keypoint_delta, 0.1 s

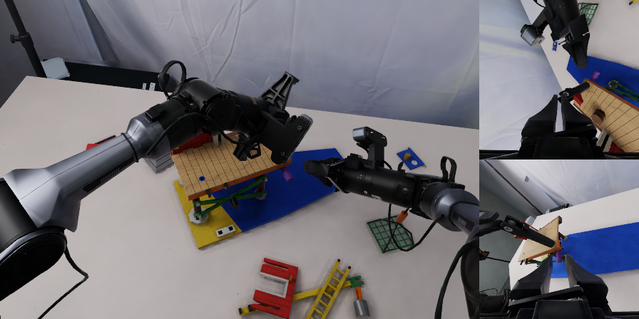R 149 589 435, -70 43 57, 67 66 33, 24. L 82 484 456, 58 65 49, -51 76 -41, 6. Camera 734, 0 79 61, 100 0 0

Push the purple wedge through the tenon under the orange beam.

R501505494496502494502508497 L494473506505488513506478514
